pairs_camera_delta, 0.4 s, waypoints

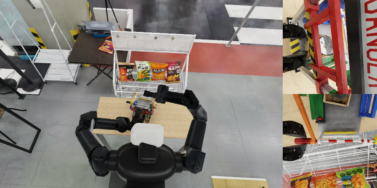R 147 39 1443, 2 9 100, 23 -97 8, 18. L 2 191 1418, 24 -18 95, 93 32 -17, 31. Camera 1408, 3 -52 -85

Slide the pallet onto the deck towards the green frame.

R: grip=-18 | L: position x=+6 y=+4 z=-1 rotation rx=+0.3 ry=+0.4 rz=-0.2 grip=-15
